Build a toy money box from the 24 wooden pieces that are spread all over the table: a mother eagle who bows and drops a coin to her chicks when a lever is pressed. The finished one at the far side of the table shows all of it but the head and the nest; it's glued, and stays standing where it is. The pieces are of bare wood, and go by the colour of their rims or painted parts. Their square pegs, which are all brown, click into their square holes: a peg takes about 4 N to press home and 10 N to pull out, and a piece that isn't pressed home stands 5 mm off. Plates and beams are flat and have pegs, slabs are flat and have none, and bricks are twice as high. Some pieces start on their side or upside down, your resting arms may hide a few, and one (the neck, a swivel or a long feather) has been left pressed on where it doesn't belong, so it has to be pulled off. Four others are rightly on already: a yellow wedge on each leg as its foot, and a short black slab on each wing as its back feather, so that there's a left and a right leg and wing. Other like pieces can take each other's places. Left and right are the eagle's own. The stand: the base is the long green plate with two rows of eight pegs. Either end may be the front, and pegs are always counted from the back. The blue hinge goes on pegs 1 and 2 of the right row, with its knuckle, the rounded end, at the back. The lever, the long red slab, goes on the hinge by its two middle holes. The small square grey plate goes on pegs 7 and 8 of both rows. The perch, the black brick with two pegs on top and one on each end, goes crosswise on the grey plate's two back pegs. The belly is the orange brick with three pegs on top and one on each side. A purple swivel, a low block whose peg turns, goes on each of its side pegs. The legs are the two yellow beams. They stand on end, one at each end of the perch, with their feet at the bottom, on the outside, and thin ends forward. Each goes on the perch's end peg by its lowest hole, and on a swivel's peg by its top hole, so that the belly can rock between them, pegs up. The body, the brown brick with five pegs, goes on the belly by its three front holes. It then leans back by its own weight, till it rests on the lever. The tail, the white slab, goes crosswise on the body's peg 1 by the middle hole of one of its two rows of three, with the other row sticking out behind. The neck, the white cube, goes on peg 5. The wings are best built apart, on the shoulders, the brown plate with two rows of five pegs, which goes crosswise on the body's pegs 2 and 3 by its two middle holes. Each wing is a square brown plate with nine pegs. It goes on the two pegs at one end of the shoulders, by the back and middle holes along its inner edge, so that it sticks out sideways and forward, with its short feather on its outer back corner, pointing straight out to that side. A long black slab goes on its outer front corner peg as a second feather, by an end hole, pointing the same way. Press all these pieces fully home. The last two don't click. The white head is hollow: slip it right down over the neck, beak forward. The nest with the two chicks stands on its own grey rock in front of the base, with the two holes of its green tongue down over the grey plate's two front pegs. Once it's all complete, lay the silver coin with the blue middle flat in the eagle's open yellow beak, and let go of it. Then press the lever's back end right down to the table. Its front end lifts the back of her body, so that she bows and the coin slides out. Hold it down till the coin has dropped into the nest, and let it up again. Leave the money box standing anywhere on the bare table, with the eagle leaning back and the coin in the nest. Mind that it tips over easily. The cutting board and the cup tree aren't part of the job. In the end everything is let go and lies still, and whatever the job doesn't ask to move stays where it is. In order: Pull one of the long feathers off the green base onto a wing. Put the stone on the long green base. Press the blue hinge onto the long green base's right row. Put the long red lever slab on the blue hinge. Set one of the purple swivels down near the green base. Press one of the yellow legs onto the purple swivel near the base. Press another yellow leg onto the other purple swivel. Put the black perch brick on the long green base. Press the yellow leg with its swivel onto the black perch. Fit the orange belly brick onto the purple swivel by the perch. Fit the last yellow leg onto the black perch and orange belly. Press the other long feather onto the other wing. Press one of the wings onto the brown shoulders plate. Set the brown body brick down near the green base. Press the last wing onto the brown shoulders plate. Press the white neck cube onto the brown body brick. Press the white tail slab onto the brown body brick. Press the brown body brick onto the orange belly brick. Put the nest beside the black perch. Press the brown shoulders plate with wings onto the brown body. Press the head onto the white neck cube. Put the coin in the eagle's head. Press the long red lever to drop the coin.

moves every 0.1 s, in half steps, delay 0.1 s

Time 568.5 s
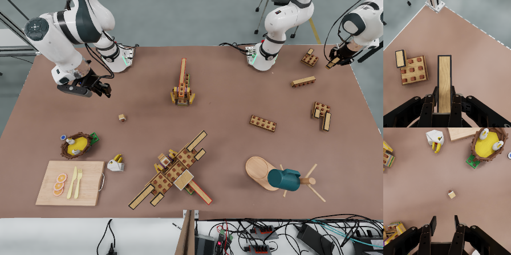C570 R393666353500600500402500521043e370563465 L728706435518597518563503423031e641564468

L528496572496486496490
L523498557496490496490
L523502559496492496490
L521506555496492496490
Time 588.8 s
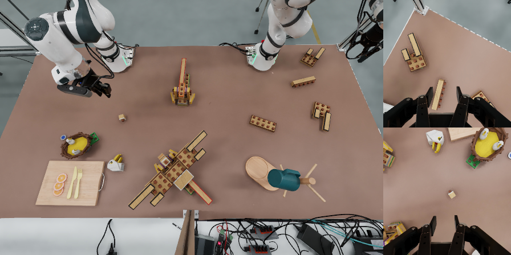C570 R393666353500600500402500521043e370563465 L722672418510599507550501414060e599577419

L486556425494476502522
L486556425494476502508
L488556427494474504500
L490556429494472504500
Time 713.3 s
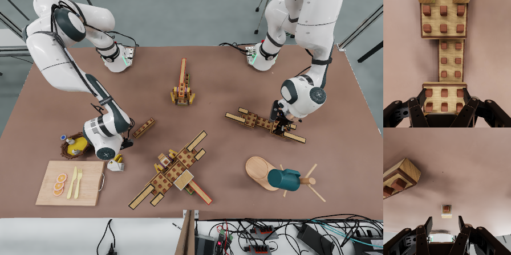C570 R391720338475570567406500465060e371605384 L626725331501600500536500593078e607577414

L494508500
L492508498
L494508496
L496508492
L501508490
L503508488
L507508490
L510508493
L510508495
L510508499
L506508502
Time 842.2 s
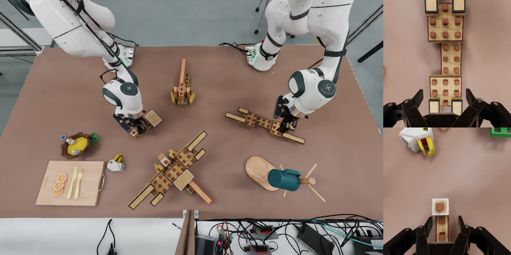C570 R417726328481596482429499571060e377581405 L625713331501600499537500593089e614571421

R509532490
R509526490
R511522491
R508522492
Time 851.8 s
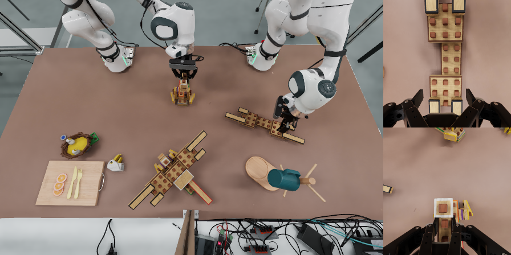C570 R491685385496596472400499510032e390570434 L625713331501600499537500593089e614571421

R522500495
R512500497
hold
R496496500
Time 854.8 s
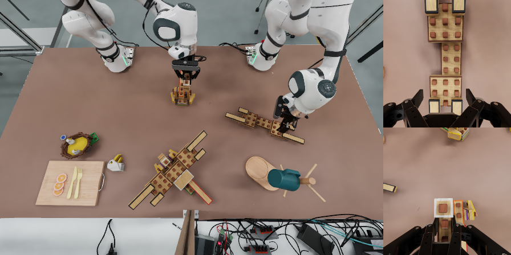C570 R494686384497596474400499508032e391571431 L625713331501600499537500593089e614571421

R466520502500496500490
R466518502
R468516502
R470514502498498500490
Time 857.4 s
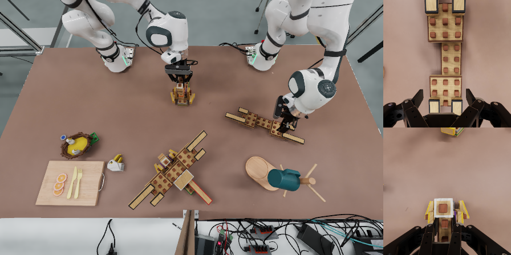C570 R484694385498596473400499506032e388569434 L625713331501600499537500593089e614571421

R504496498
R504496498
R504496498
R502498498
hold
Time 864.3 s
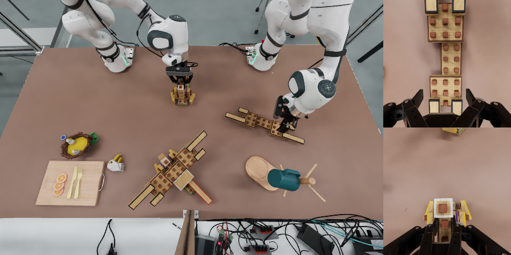C570 R485698385499595470400500506032e390570432 L625713331501600499537500593089e614571421

R497500510470500502490
R495500512466502502490
R493500514462502502490
R493502516460502502490
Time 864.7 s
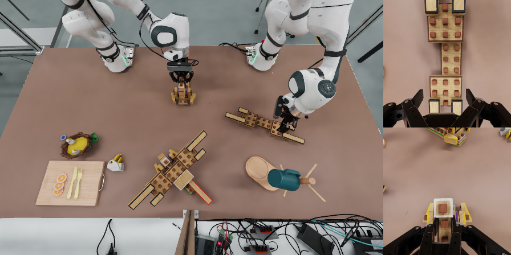C570 R486698386498590456400501505032e391570433 L625713331501600499537500593089e614571421

R493502516458502504490
R493504516460502504490
R495504512464504504490
R495504510468504504490
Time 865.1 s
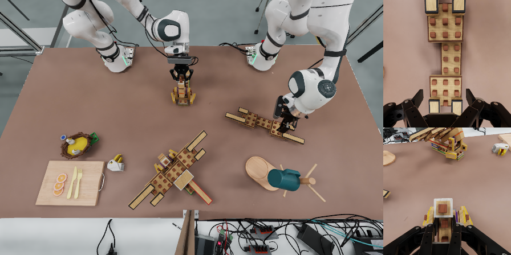C570 R485699388498578437400501504032e395571436 L625713331501600499537500593089e614571421

R496504508476504505490
R496504506482504503490
R496502504490504503490
R496502502494504504490
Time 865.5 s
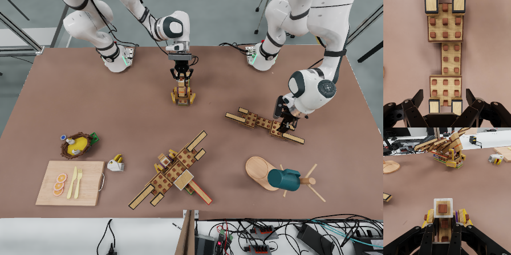C570 R485699389498569428400501504032e398572436 L625713331501600499537500593089e614571421

R496502500
R496502500
R496502500
hold
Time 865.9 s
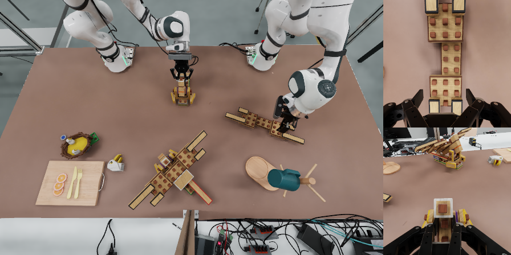C570 R485699389498568427400501504032e398572436 L625713331501600499537500593089e614571421

hold
hold
R496500500
R496500500
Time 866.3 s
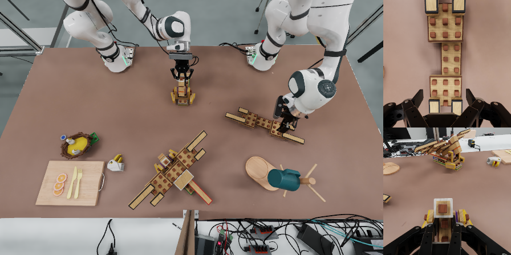C570 R485699389496568426400500505032e399573435 L625713331501600499537500593089e614571421

R496500500
R496500500
R496500500
R496500500
R496500500
R496500500
R496500500
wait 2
R498500500502500500522
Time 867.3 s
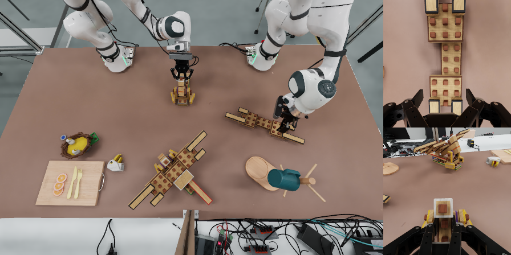C570 R485699389496568426400500506032e399573435 L625713331501600499537500593089e614571421

R498500500502498500522
R498500500502498500522
R500500500500498500516
R504496502
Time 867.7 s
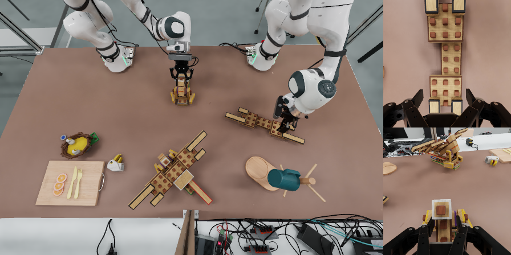C570 R484700389494568427400500508053e399573435 L625713331501600499537500593089e614571421

R506496504
R506494504
R506494502
R504494500
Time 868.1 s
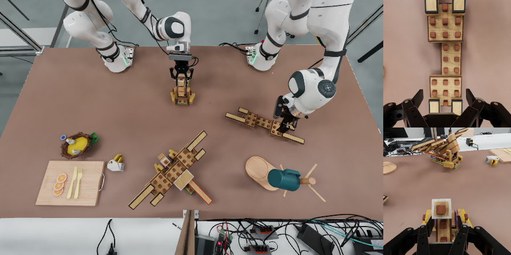C570 R484700389495568427400500507054e399573435 L625713331501600499537500593089e614571421

R504494500
R502494498
R502494498
R502490500
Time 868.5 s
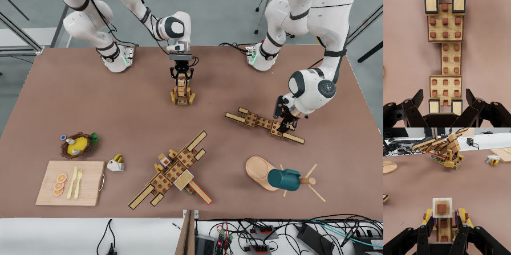C570 R485700390495569428400500506054e399573435 L625713331501600499537500593089e614571421

R502488504
R501478512
R501470520
R500460532
R496452540
R492444546
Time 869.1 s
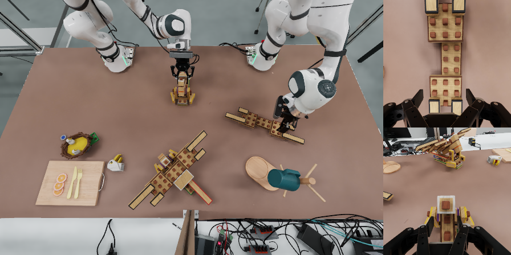C570 R487698393497569428400501505054e399572436 L625713331501600499537500593089e614571421

R488440547
R482452533
R479466519
R478480507
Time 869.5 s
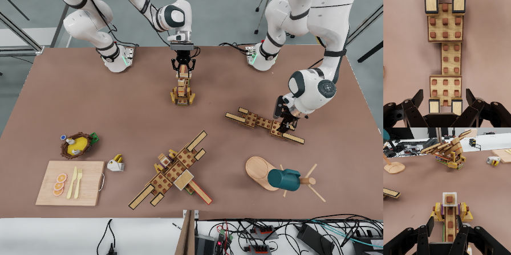C570 R488692399498569428400501504054e396570441 L625713331501600499537500593089e614571421

R478490501
R480492499
R482492499
R486490499
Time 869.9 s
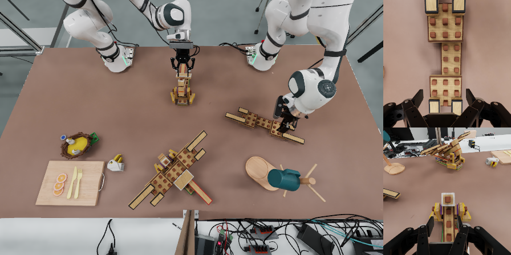C570 R487691399497568427400501505054e395570442 L625713331501600499537500593089e614571421

R490490499
R494492502
R498496502
hold
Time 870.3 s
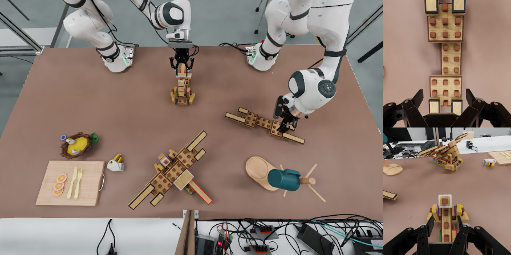C570 R485690399496568427400500506054e395569443 L625713331501600499537500593089e614571421

hold
hold
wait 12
R498478502502498502478 L498482502500500500484
R494454504504496502478 L494462506500500500484
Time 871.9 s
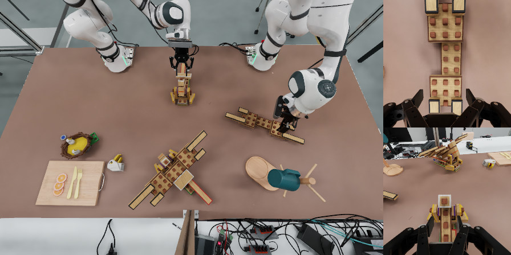C570 R485689399496568427400500506054e394569443 L625713331501600499537500593089e614571421

R484426497506494506478 L477458519500500500484
R479400487508490504494 L460456532
R473390479508488504500 L448464541502498502500
R458390468506486504500 L443482551
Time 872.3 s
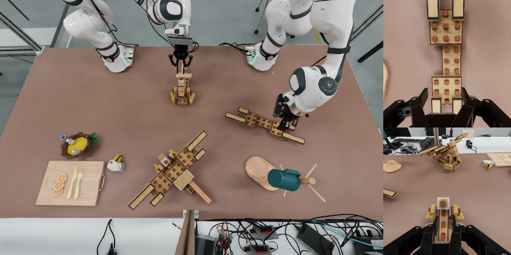C570 R484683400494571430400495504032e389567448 L622709331502600499538500593073e617569425

R444400461506486504500 L447498555
R434408459506486504500 L451508556502500502500
R446432465502490502500 L466508542
R442438463502490502500 L478518529
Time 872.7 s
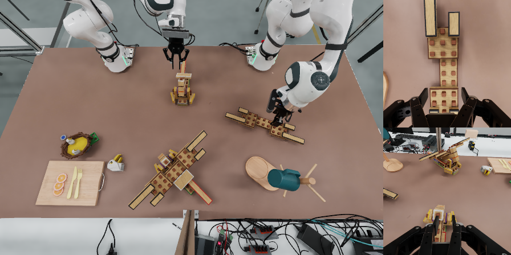C570 R478669396494575434400491498032e378563459 L614708338500600501538499592073e619567429

R438444461504488504500 L489526515
R432444454508486506500 L493536510
R444452461504490502500 L494532506
R440454461504490502500 L498528502
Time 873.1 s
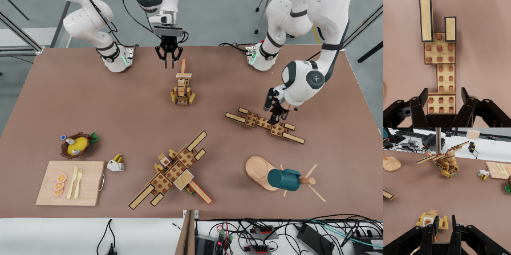C570 R470661390494577436401487494032e370563466 L612710340499600501538499592073e619567429

R436460463506488502500 L504522498
R426460458508486504500 L504516496
R440466465506488502500 L504512496
R436470465504488502500 L504512496
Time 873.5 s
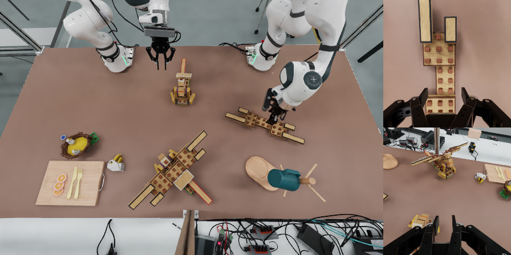C570 R462656383494579440402484489032e363563470 L612712341499600501538499593073e618568429

R432474464506486502500 L504512498
R424476458508484502500 L504510500
R438480467506488500500 L504506500
R436480465504488500500
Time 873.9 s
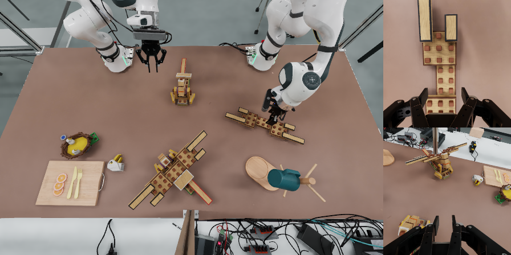C570 R452653377494582443403482484032e358564473 L612713341500600500538500593073e617568428

R434484465504486502500
R426484458506484502500
R442488467506488500500 L498496498
R438488467506488500500 L498496500
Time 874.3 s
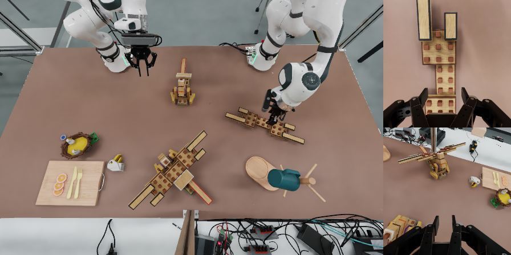C570 R443651370495584446405480478032e353565474 L613714341500600500538500593073e616568427

R436488465506486502500 L496496500
R428488458508484502500 L498496500
R444490467504488500500 L498496500
R442490465504488500500 L498496500
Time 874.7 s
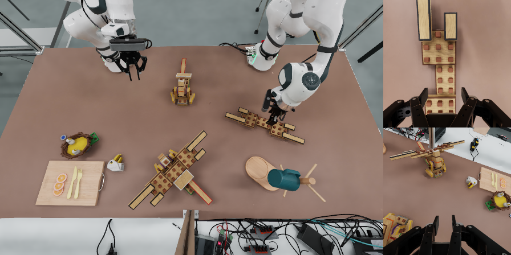C570 R433650363495586450406478472032e350565474 L612714341500600500538500593073e616568427

R438492463504486500500 L498496500
R426492454506486502500 L498496500
R440492463504488500500 L498496500
R438492461504488500500 L498496500
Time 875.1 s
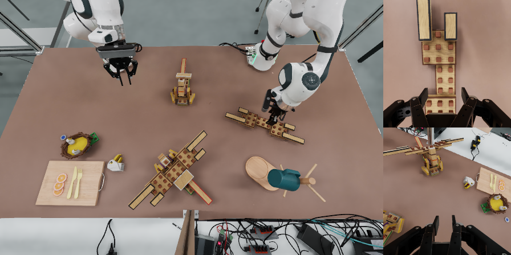C570 R424650357495588453409477466032e347566473 L612714341500600500538500593073e616568427

R436490459504488500500 L498496500
R426490450506486502500 L498496500
R440486457504488500500
R438484453504488500500
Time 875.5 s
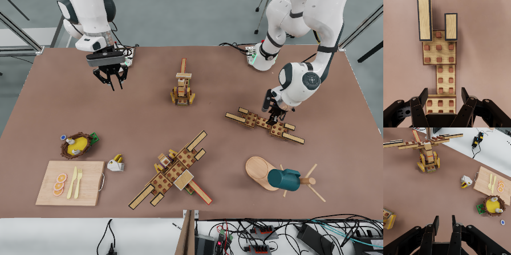C570 R414651351496590457411477460032e345566472 L612714340500600500538500593073e617568428

R437482449504488502500
R429482440504488502500
R443484449502490502500
R439486445504490502500
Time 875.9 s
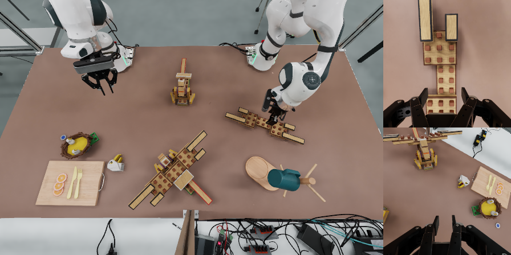C570 R405650346498592460414478454032e343566471 L612713340500600500538501593073e617568428

R437488439506490504500
R428490430508488506500
R439492439506492506500
R437496435508492508500
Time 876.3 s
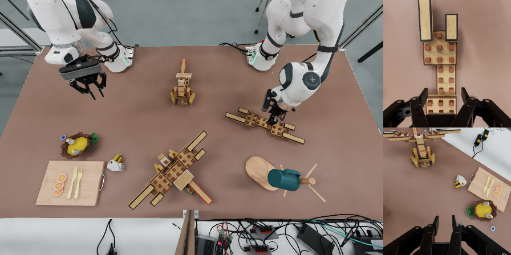C570 R395649340500593463417479449032e342566469 L612713340500600500538501593073e617568428

R435498433508490508500
R426498426510488509500
R439498437508492508500
R437498435508492508500
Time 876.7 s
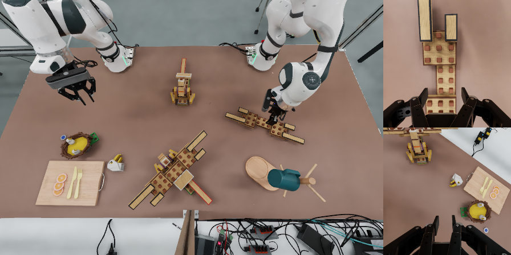C570 R385650333500594466420480443032e343565465 L612713340500600500538500593073e617568428

R439498433508490508500
R430500426510488509500
R441498437508490506500
R437500433508490508500
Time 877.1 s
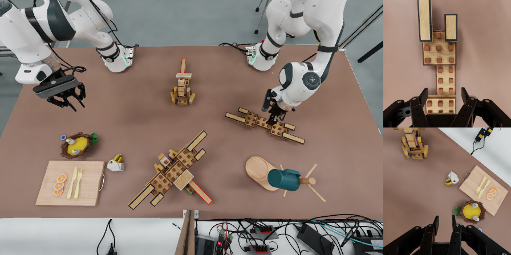C570 R378650328501595470423481439032e344564461 L612713341500600500538500593073e617568428

R436502431508490508500
R426504426510488509500
R439502437508492508500
R433504432507490510500
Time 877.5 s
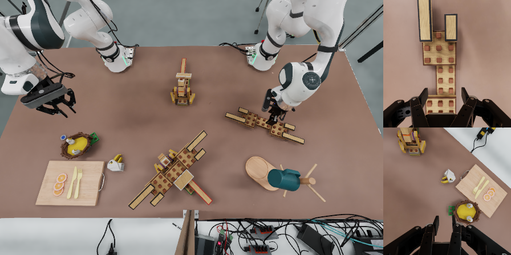C570 R367652320502597474427484433032e348564453 L612713341500600500538500593073e617568428

R434508430507490510500
R424510426507488510500
R433508434505492510500
R429514434507490510500
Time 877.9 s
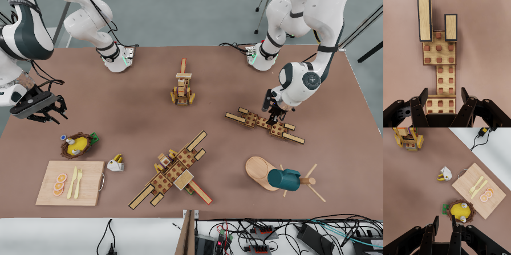C570 R358654313503597478432486429032e353563446 L612713341500600500538500593073e617568428

R429518432509490511500
R420524428509488511500
R429518436507490512500
R425530436507490514500
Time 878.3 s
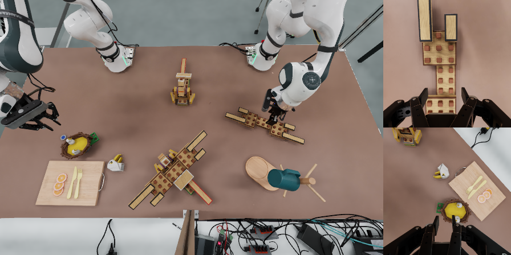C570 R352656308505598481435489425032e360564437 L612713341500600500538500593073e617568428

R425540436509490514500
R417548436509488513500
R427540444509490513500
R431550446509490511500
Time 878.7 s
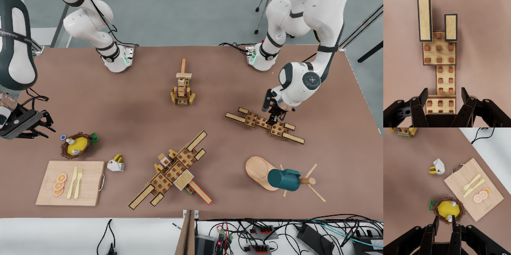C570 R343662301503599485441490420032e369568425 L612713341500600500538500593073e617568428

R435560447510488509500
R433568444510486507500
R440556455510490507500
R442564457510490507500
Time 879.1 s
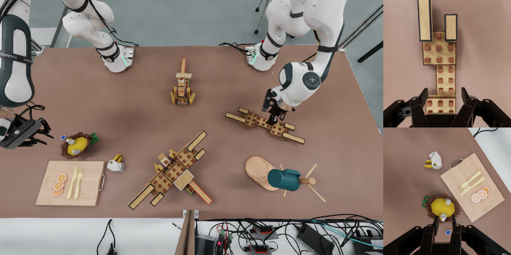C570 R336670296502599489446492416032e372574414 L612713341500600500538500593073e617568428

R446572457510490507500
R448582457510486507500
R452568463508490504500
R456570468510490505500
